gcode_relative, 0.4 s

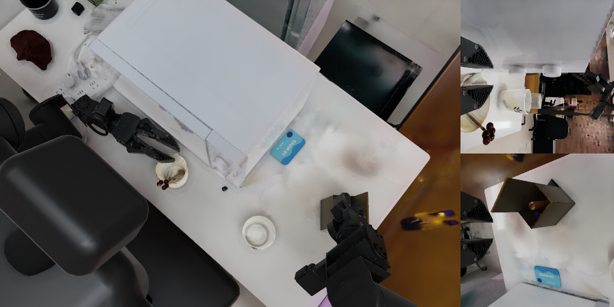R 438 -260 229, 53 23 -82, -6 97 23, 23. L 249 115 106, 33 -94 -10, -94 -34 -1, 24. Camera 165 -182 1124, 18 19 -97, 72 -69 0

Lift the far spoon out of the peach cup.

T1 G91 G1 X0.0 Y0.0 Z0.0 A0.0 B0.0 C0.0 S22.5
T2 G91 G1 X-2.6 Y-7.1 Z-1.2 A0.0 B0.1 C0.1 S23.5
